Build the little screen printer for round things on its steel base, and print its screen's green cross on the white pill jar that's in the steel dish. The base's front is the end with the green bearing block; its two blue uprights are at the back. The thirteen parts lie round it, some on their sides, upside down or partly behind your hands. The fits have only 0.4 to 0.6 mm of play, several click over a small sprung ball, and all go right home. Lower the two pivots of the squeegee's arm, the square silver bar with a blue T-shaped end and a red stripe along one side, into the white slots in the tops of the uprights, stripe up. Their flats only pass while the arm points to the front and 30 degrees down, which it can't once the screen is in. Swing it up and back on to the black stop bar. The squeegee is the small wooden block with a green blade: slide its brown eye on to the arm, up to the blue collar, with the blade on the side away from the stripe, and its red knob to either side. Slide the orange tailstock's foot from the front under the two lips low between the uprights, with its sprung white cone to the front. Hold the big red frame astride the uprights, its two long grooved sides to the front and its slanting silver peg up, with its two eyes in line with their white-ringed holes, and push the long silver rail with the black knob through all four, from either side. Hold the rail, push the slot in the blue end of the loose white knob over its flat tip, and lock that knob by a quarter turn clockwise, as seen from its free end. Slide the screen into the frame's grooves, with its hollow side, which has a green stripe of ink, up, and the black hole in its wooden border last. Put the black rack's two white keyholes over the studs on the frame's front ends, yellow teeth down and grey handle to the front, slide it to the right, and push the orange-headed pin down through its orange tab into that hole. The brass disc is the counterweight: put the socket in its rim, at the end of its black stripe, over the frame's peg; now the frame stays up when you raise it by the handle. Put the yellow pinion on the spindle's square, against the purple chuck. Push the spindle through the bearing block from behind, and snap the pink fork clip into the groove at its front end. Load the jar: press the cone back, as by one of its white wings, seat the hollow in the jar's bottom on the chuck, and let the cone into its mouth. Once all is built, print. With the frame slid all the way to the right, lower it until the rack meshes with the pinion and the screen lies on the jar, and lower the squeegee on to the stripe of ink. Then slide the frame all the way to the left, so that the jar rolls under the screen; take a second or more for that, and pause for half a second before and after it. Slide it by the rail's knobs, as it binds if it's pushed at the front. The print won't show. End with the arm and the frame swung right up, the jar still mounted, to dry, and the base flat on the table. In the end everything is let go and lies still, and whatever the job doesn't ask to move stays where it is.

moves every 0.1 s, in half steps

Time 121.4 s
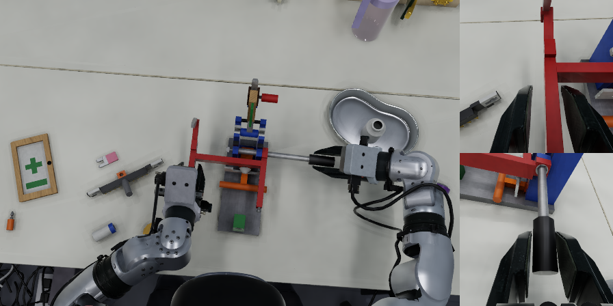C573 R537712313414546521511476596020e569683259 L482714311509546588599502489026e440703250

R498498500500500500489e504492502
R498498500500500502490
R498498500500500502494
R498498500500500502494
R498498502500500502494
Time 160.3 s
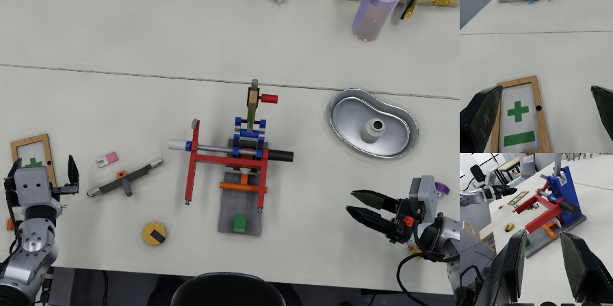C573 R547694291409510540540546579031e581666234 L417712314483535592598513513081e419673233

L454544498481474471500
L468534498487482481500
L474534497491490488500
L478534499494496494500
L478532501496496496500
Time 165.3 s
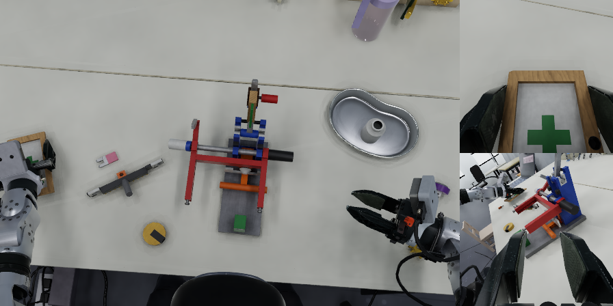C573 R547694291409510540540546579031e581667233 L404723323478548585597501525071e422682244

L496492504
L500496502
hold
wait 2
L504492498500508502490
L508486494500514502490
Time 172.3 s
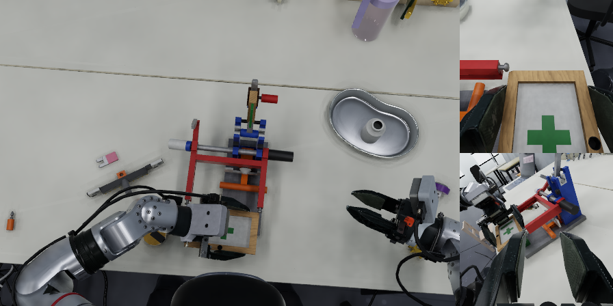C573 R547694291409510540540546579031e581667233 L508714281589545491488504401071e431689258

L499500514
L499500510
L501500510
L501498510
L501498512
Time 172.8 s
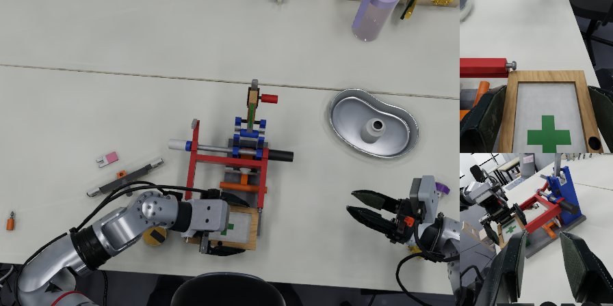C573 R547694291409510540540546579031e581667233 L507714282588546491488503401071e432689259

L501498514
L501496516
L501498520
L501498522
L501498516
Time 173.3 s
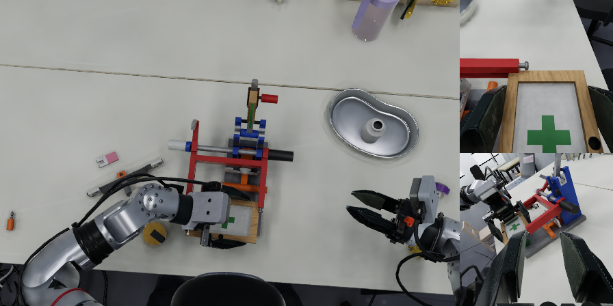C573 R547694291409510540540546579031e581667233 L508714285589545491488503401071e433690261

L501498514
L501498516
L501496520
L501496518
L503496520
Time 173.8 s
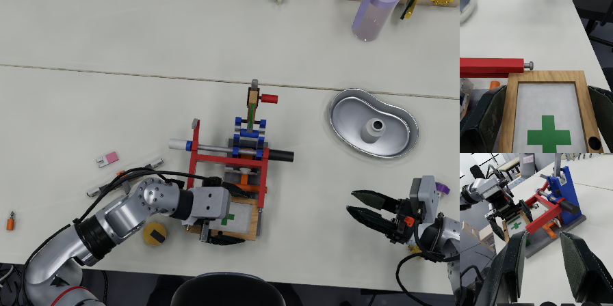C573 R547694291409510540540546579031e581667233 L508714286588546488486501401071e434689262

L503496522
L503496520
L501496518
L501496516
L501496514
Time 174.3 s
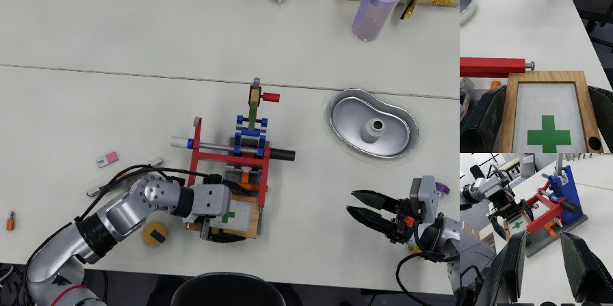C573 R547694291409510540540546579031e581667233 L508714287588545488486501401071e434690262

L501496514
L501496514
L501496514
L501496514
L501496514
L501496514
L501496514
L501496514
L501496514
L501498510
L500498504
L500498498
L498498494
L496498494
hold
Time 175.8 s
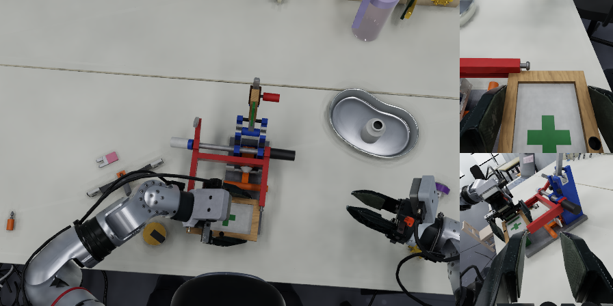C573 R547694291409510540540546579031e581667233 L508714286589545490487502401071e434690261

L498498504
L498498504
L498498504
L498498504
L498498504
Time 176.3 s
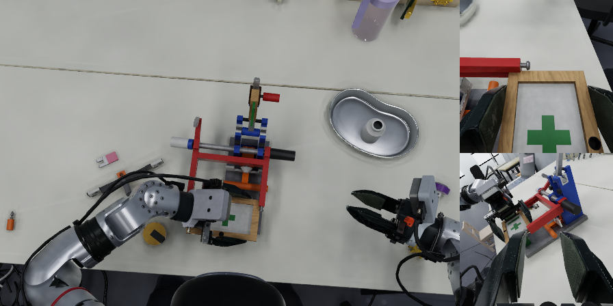C573 R547694291409510540540546579031e581667233 L508714286588545490487503401071e434690261

L498498504
hold
hold
hold
L500500508
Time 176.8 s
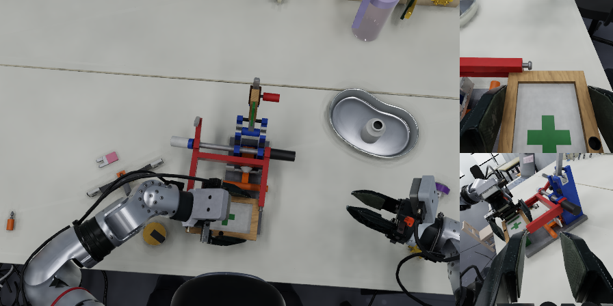C573 R547694291409510540540546579031e581667233 L508714286588546490488503401071e434690262

L503500512
L505500516502502500490
L505500516
L505500516
L504502508
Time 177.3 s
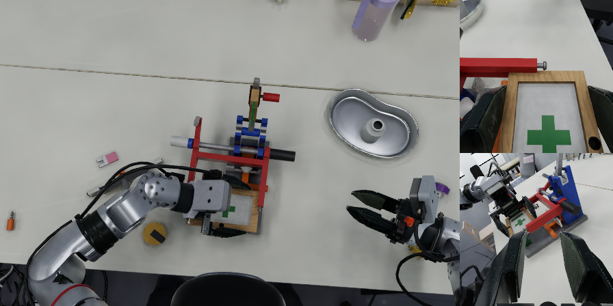C573 R547694291409510540540546579031e581667233 L508714290588546491488503401071e435689263

L504502502
L504502498
L504502498
L504500498
L504500498
hold
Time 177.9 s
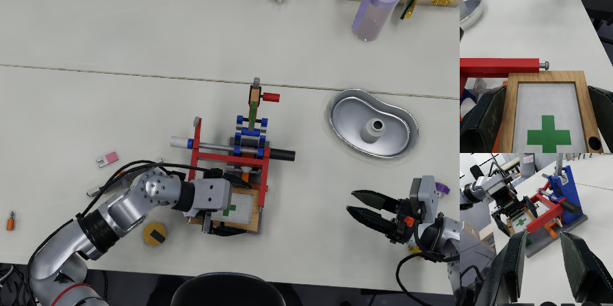C573 R547694291409510540540546579031e581667233 L509714290588546490487503401071e435690264

hold
hold
hold
L500500500500500500514
L500500500500500500511
L500500500500500500509
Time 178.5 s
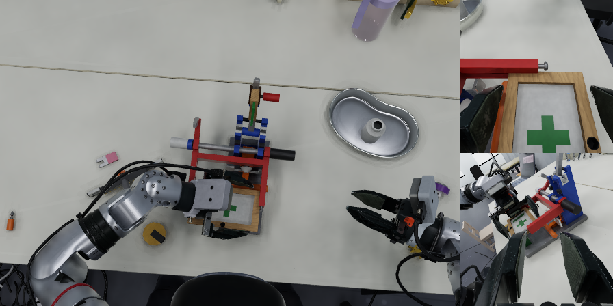C573 R547694291409510540540546579031e581667233 L509714290588546490487503401080e435690264

hold
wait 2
L490498503506500500500
L478496505514500497500
L470494506520500497500
L468492508522498497500
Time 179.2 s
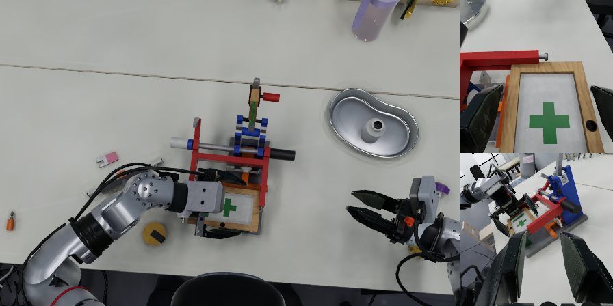C573 R547694291409510540540546579031e581667233 L505714291589545494487511401081e433689261

L470490508524500497500
L468492508524500497500
L466494508524500497500
L466494508522498497500
L479494517516498497500
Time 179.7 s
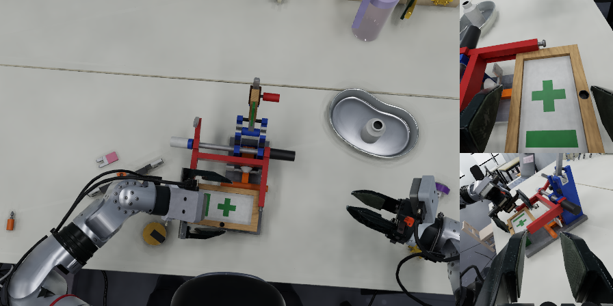C573 R547694291409510540540546579031e581667233 L499713292590544500487527405081e429687257

L491494526508498500500
L498496532
L500498534
L500502532
L500502532
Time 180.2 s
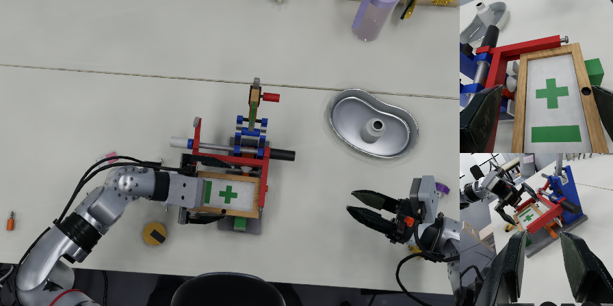C573 R547694291409510540540546579031e581667233 L499712298590543501487530405081e432688261

L497502528
L497502526
L497502520
L499502514
L499502510
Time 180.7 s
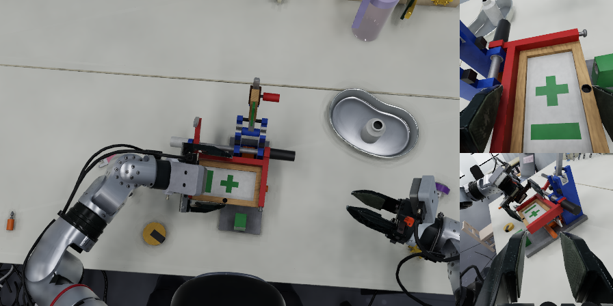C573 R547694291409510540540546579031e581667233 L499712303590544502487529405081e434688263

L499502510
L499500510
L498500508
L498498508
L496498500
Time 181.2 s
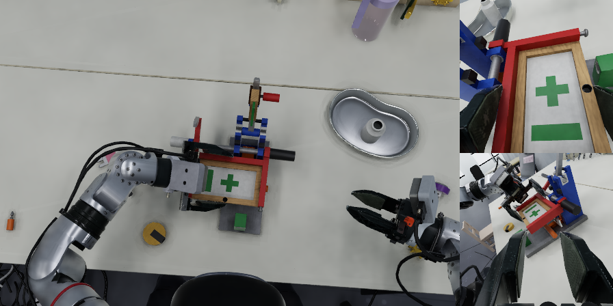C573 R547694291409510540540546579031e581667233 L500712303590544500486529405081e435688264

L496500494
L496500492
L496500494
L496498500
L496500502
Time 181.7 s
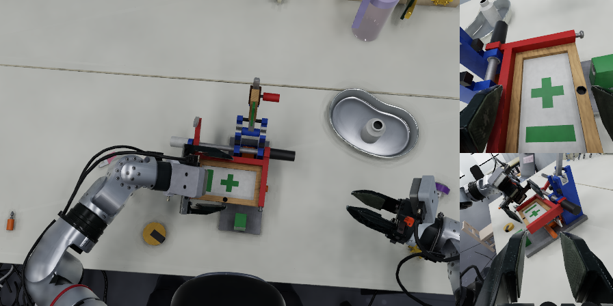C573 R547694291409510540540546579031e581667233 L500712302590544501487529405081e434688263

L494500502
L494500502
hold
hold
hold
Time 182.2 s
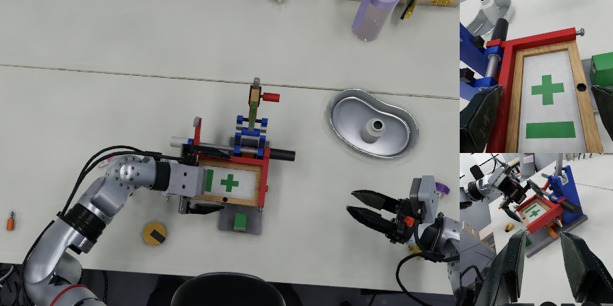C573 R547694291409510540540546579031e581667233 L499712302590544502487529405081e434688263

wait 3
L494496498
L488494499
L476486497
L468480498
L464476498
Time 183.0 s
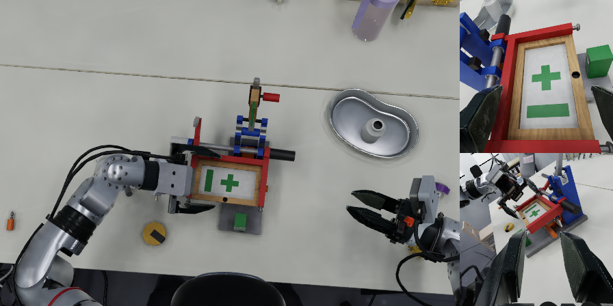C573 R547694291409510540540546579031e581667233 L494710302589545502488529405081e431686261

L466476498
L452474496512502509500
L440472495523502523500
L433476491530504531500
L433482491530504531500
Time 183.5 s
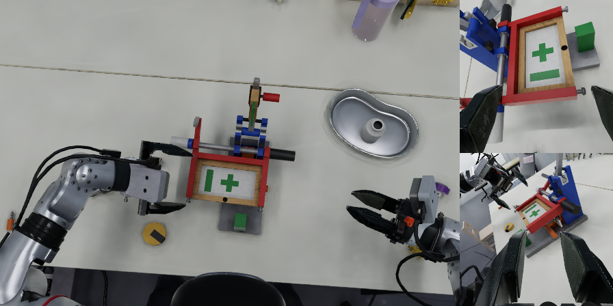C573 R547694291409510540540546579031e581667233 L481705301583556508483538409081e424677256

L431494491530502533488
L430500494532502532488
L430508496534502532482
L430512498534504532487
L432520499534504532481
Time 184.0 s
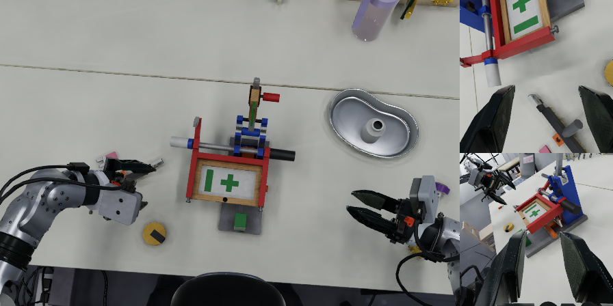C573 R547694291409510540540546579031e581667233 L465707299567571521471551419055e420667248

L434524501534502532487
L454518502523502521494
L462518504521502519488
L464522506519500519488
L458530502517500523493
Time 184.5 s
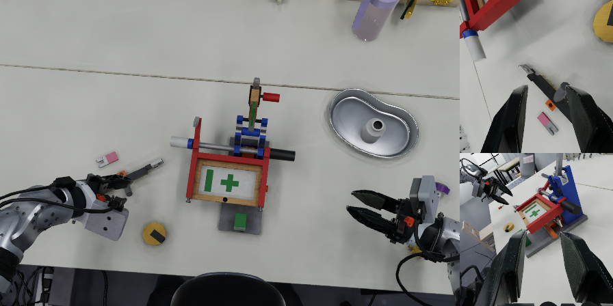C573 R547694291409510540540546579031e581667233 L455712298555577533462558428034e419661243

L470520504515500515500
L474518503513500515500
L480518503511500513500
L480520505511500513500
L482520505509498514500
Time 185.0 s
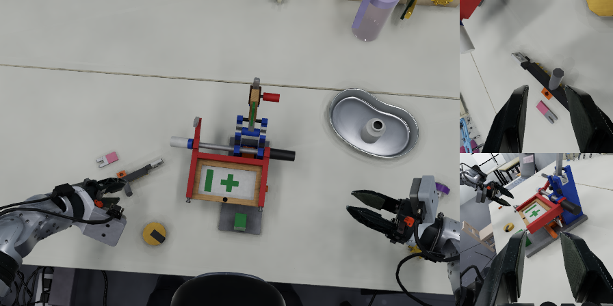C573 R547694291409510540540546579031e581667233 L452715299548578540456561434034e419660243

L482522503507498514500
L482522503507498512500
L482520503507498512500
L486518499502498508500
L488514497
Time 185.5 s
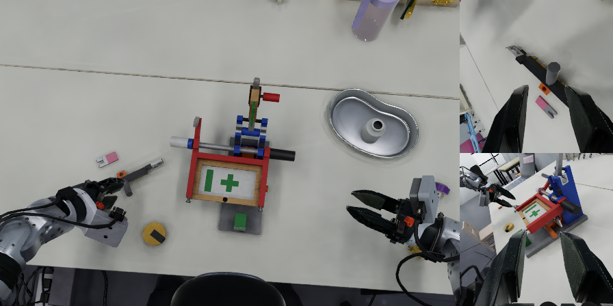C573 R547694291409510540540546579031e581667233 L451717300544578545453562437034e419660242

L490510497
L490510497
L490510497
L490510497
L492508496
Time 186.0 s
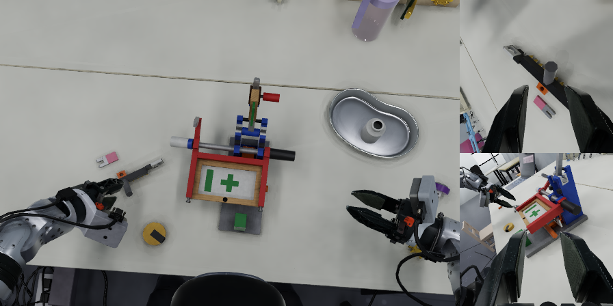C573 R547694291409510540540546579031e581667233 L450718300543578544453562437034e419660242

L496504498
hold
hold
hold
hold
L504512506
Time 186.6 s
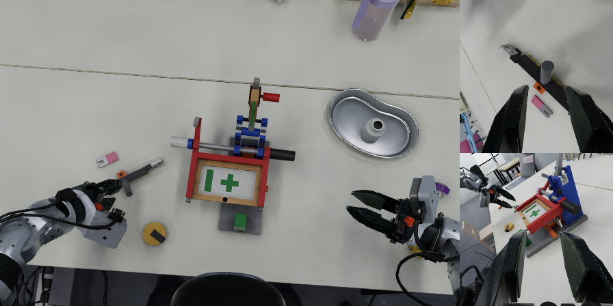C573 R547694291409510540540546579031e581667233 L450719300543579544453561437034e419661242

L511524513
L511532519502500502500
L507536518500500506500
L503530514500500506500
L503522512
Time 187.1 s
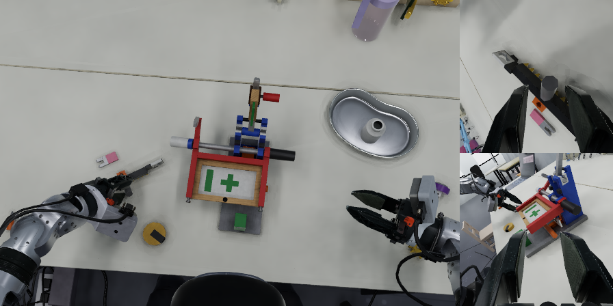C573 R547694291409510540540546579031e581667233 L453725303543579544453561437034e419671244

L500514508
L502508506
L502504506
L502504504
L500504502
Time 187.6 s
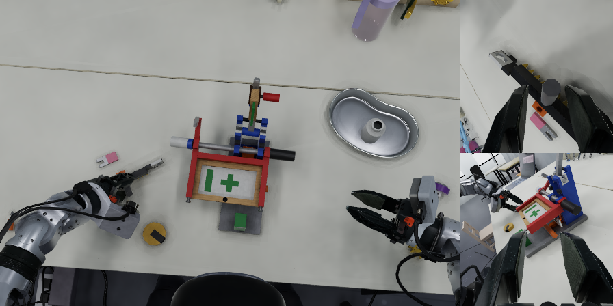C573 R547694291409510540540546579031e581667233 L453726305542579545452562437033e420674245

hold
L500504498498500502467
L500504498498500502467
L500504496498500502482
L498506492496500502484
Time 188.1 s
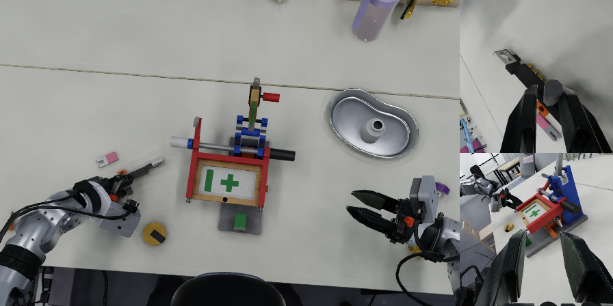C573 R547694291409510540540546579031e581667233 L454726305543577546453563439017e420674245

L498506492496500502484
L498506494496500502484
L498498494
L498490494
L498468494
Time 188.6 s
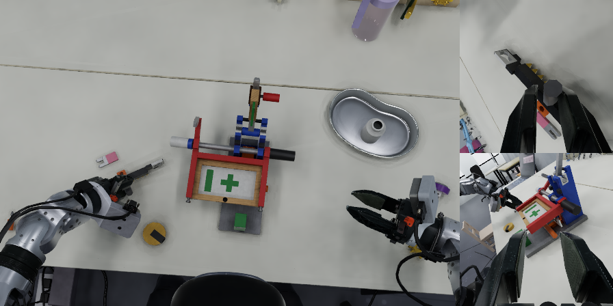C573 R547694291409510540540546579031e581667233 L453726304541580544451560437014e420673245

L498450496
L508450508506500494489
L513462515510500492489
L511478515508500494489
L509480514508500494490
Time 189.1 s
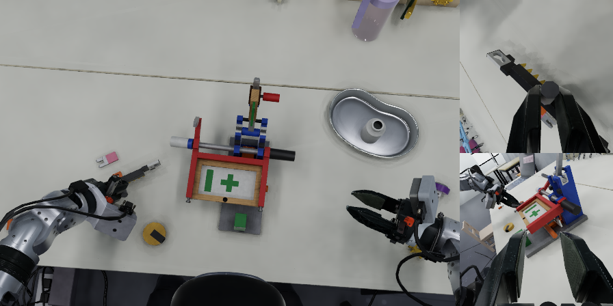C573 R547694291409510540540546579031e581667233 L452722302540582542450557435011e419669244

L507480514508500496490
L509480514508500494490
L507486512506500496490
L504490508
L500494504
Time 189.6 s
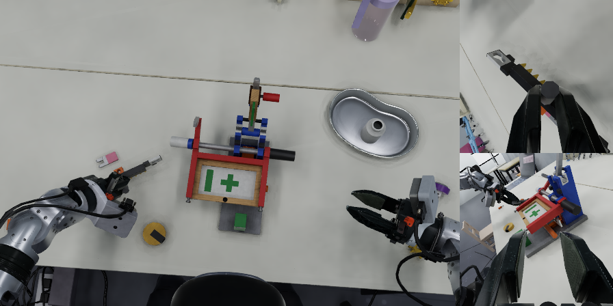C573 R547694291409510540540546579031e581667233 L453720304542579544451560437011e419668244

hold
hold
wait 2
L506482496500504500490
L514460493502510502490
L539434478502520502490
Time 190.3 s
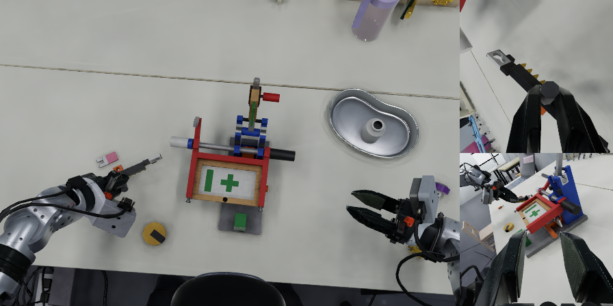C573 R547694291409510540540546579031e581667233 L454715304542579544448561439011e419665244

L562420465502526500490
L574432458502526500490
L576448460502524498490
L570462464504522498490
L570476462504522500490
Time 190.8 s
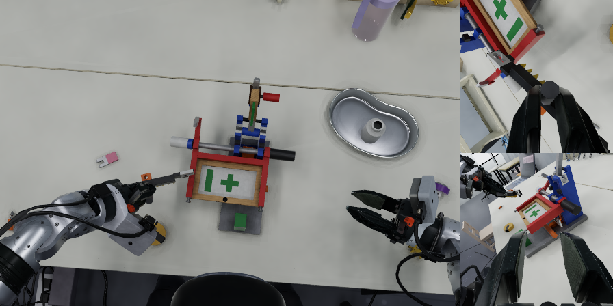C573 R547694291409510540540546579031e581667233 L469702295550579537437562452011e420656244

L570488460502522502490
L570496460502522504490
L562520461500520508490
L558536461500520508490
L552540465500518508490
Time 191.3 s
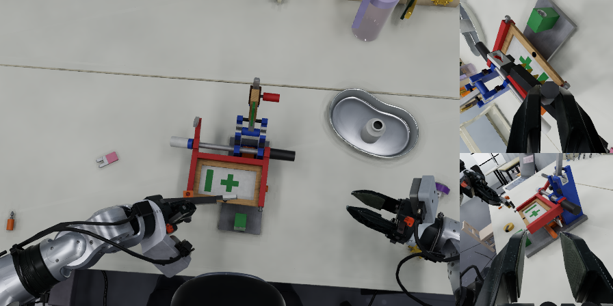C573 R547694291409510540540546579031e581667233 L486702287556578530430563466011e421668251

L533532476500512508490
L525532487500510506490
L522534493500510504490
L524532495502512504490
L518528497502510504490
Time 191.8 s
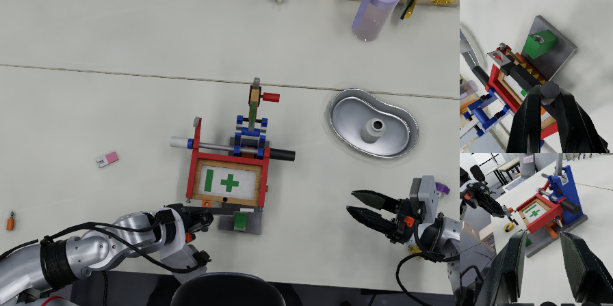C573 R547694291409510540540546579031e581667233 L492708285556579525426561472011e424677256

L516522495502510504490
L514518495502508502490
L514516495502508502490
L514516497502508502490e514526507
L516516497502508502490e514528507
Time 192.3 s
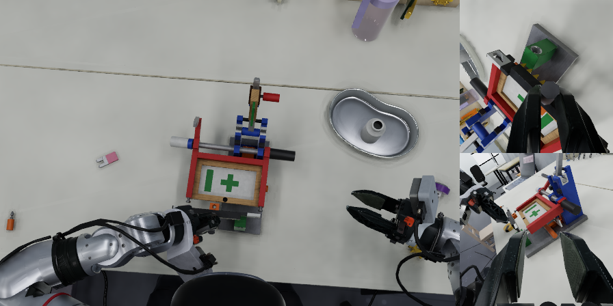C573 R547694291409510540540546579031e581667233 L494711284557579522424561476011e426680258

L512512497502506502490
L506506500
L504506496
L506502496
L506502496
